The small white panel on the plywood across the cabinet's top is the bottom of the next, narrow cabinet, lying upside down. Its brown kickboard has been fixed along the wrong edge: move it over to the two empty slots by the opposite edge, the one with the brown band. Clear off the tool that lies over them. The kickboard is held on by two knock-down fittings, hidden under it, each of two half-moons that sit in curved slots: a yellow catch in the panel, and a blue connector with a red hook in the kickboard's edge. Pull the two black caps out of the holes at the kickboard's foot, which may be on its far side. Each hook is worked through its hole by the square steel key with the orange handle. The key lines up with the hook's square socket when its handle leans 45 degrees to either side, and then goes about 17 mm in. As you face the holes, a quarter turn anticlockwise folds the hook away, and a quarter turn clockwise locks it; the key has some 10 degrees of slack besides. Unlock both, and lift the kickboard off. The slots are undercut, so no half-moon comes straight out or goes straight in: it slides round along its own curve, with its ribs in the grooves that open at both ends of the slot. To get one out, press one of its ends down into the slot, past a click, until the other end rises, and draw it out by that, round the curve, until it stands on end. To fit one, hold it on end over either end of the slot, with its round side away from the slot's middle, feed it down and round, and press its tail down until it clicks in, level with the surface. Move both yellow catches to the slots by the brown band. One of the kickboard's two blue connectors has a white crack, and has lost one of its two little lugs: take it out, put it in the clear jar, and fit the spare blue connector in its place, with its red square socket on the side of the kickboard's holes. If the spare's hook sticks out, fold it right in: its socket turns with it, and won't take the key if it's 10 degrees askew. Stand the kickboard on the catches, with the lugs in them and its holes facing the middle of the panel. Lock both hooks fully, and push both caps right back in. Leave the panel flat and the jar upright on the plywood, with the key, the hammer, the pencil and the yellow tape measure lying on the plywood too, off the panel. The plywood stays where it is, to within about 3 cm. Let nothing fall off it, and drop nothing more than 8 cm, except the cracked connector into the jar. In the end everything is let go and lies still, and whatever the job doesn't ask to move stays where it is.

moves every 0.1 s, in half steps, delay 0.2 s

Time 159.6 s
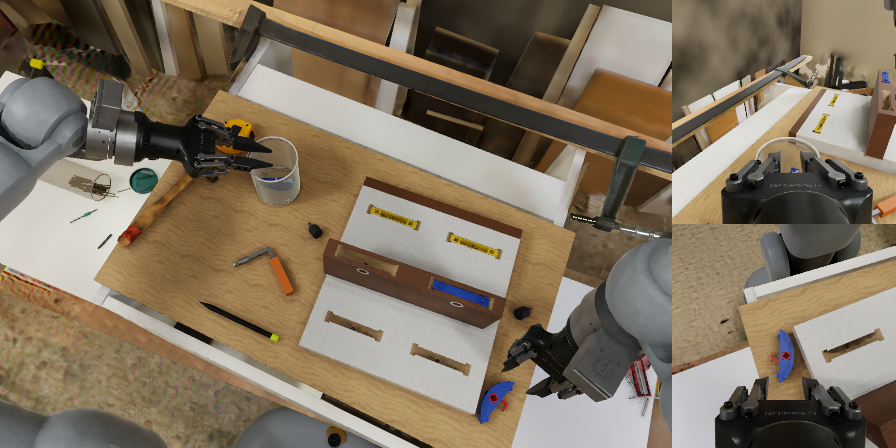C568 R560686262482596481427500568035e589587190 L474663344591541506507498400023e364615261

R496522495 L488478503
R498520495 L489480505
R498518495 L493484503
R497514497 L495486502
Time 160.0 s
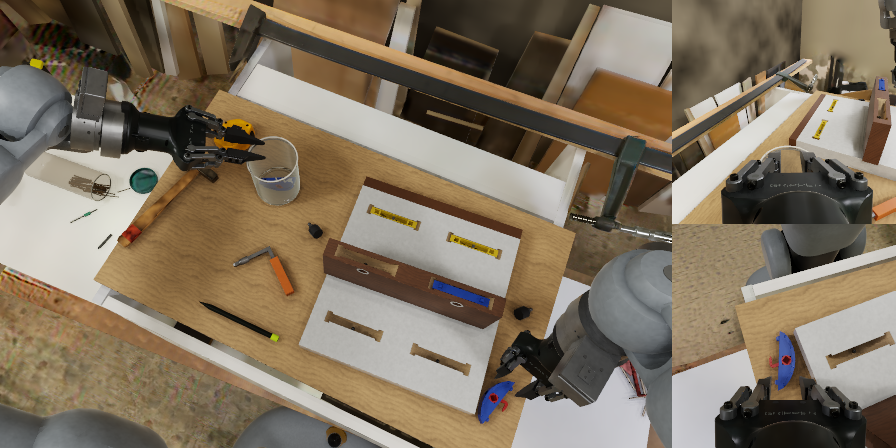C568 R560690260482596480427500568033e590588192 L473659344591541506507498400023e364613259

R497514497 L496492502
R498514496e513510501 L496498502
R498516495e515512500
R497510497
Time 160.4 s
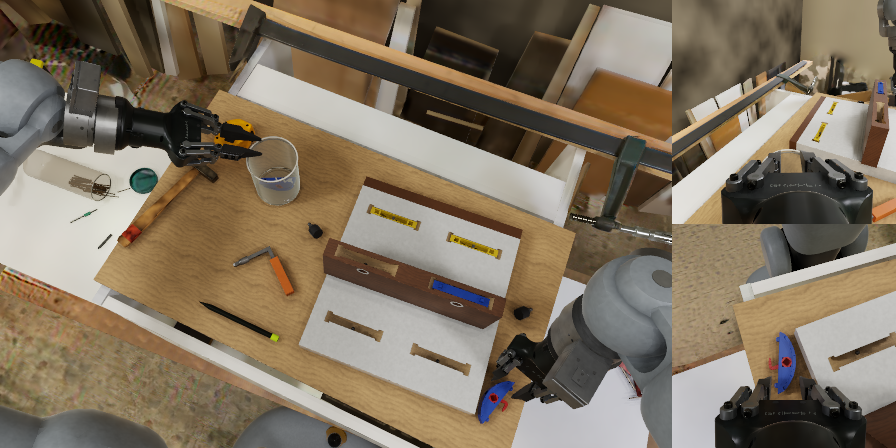C568 R559693260482596480427501568033e591589192 L472657344591541506507499400023e364613258

R496504500501500502467
R498500501501500502467
R498500501500500500478
R498500501500500500482
